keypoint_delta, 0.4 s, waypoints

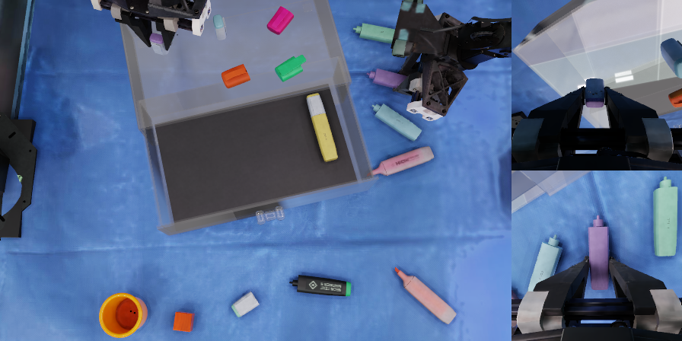R 213 767 333, -42 90 12, 27 0 96, 22. L -162 666 358, -6 98 -19, 96 1 -28, 22. Camera 782, -3 97 24, 100 3 0

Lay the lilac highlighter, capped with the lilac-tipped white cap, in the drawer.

R508443494480482539470482496 L485473474524500542567505533
